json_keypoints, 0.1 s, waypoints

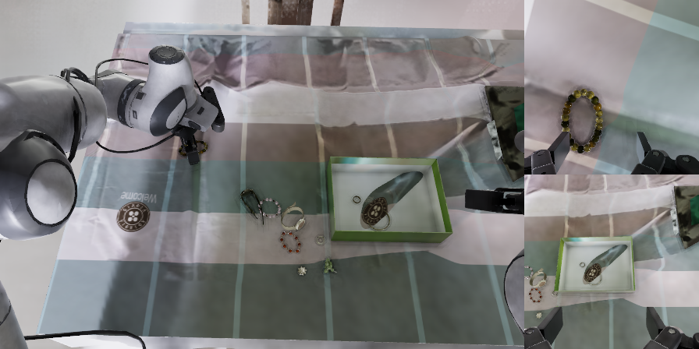R 346 -365 396, 47 1 -89, 0 -100 -1, 88. L 645 203 35, -3 2 -100, -94 -34 2, 73. Camera 69 -7 964, 48 1 -88, 3 -100 0
{"right": {"points": [289.8, -366.0, 502.2, 345.7, -310.5, 396.7, 345.4, -418.9, 395.2]}, "left": {"points": [647.9, 200.6, 155.4, 601.3, 186.9, 36.2, 688.6, 218.7, 34.6]}}

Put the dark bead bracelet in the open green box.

{"left": {"points": [661.8, 206.8, 143.4, 617.1, 192.4, 23.7, 704.5, 222.0, 23.1]}}
